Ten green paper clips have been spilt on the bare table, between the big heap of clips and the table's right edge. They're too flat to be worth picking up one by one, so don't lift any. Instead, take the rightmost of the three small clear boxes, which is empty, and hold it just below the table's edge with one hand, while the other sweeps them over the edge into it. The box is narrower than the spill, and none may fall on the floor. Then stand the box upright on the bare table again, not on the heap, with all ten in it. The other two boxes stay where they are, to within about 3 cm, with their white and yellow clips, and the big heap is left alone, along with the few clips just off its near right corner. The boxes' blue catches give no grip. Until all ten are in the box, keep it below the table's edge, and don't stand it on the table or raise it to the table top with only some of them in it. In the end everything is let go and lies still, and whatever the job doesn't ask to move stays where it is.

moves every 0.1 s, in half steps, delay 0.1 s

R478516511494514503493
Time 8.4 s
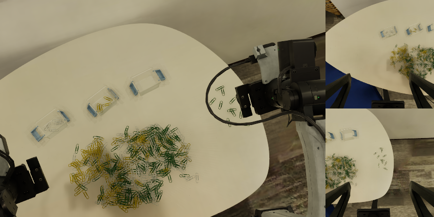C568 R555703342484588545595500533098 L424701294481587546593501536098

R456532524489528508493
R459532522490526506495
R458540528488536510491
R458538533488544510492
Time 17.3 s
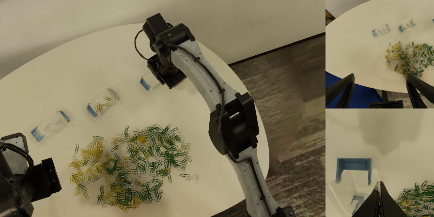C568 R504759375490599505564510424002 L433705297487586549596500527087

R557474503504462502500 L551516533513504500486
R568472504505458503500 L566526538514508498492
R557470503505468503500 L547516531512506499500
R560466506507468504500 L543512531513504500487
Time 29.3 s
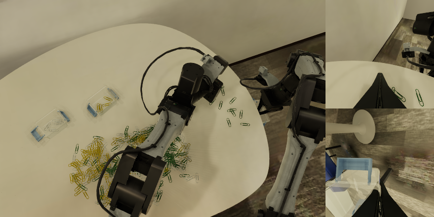C568 R578795364454587480583550526002 L545762387563541566572500431000

L493566530489516503500
L491596500487510504500
L492614480484508505500
L493612483487506504500
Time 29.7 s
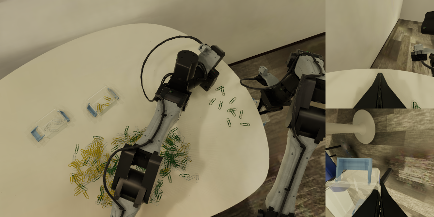C568 R578795364454587480583550526002 L545767395567541562568499427000

L496604487492502503500
L497594487
L500592478491496504500
L504590466486492506500
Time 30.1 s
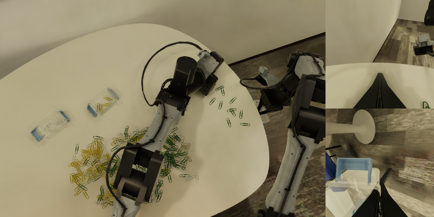C568 R578795364454587480583550526002 L545773395568538563567501426000

L512590455480486508500
L519592445476484512500
L530596437473484513500
L535596432471486512500
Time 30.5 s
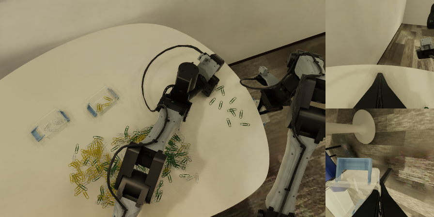C568 R578795364454587480583550526002 L546772395565532569572504430000

L535598432469484511500
L529598436469484513500
L523598438469482513500
L521598437470482514500
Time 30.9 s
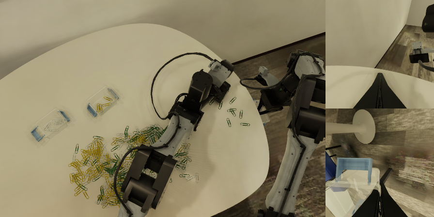C568 R578795364454587480583550526002 L553772390560531574577504436000

L521598437470482514500
L524598436469482516500
L525598439469484516500
L523598438469484516500
